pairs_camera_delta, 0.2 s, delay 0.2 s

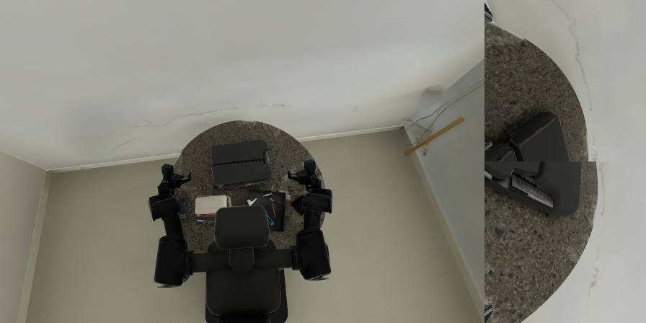R 302 33 1315, -28 -48 83, 95 -28 15, 107. L -334 44 1304, 22 -55 80, 97 21 -13, 107. Camera 1385, -2 -37 -93

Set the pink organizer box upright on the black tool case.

R: position x=-28 y=+12 z=-4 rotation rx=-1.8 ry=-0.8 rz=-4.8
